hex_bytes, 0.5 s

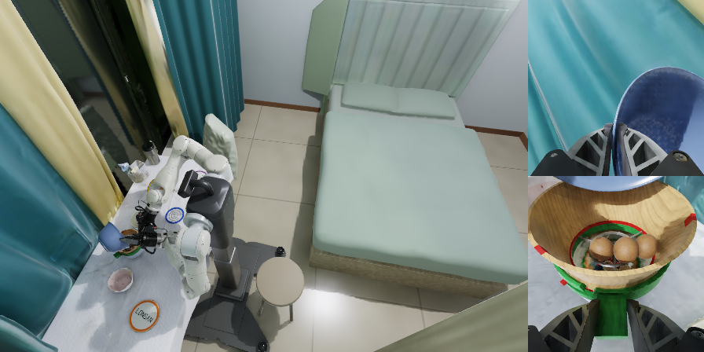R -695 1442 746, -46 70 -55, -77 0 64, 24. L -704 1274 626, -84 -51 -19, -45 46 76, 3. Camera 1519, 0 78 63, 100 0 0

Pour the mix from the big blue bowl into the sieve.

800800800800800800FFB82380F7E180F84B820FFF
